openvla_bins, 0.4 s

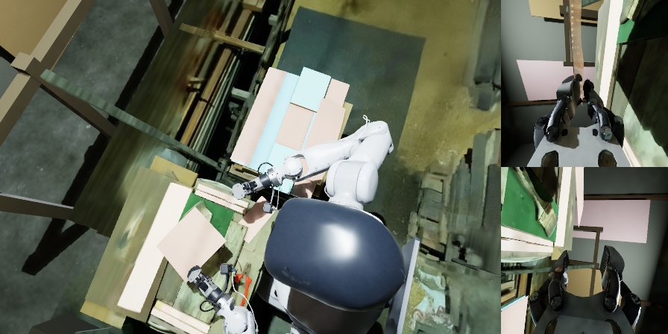R -56 110 1099, -90 44 6, -16 -20 -97, 60. L -222 401 1077, -72 -62 30, 16 27 95, 3. Camera 1296, 0 -26 -96

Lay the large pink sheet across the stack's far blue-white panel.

128 128 128 128 128 128 127 128 87 134 140 135 159 0
